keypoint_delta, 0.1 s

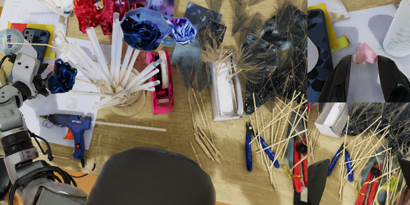R 360 523 -13, -29 58 76, 94 3 33, 82. L -282 675 246, 38 59 71, 89 -1 -46, 32. Camera 708, 0 98 22, 100 0 0

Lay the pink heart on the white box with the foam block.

R500500500 L498490498498499502507500499
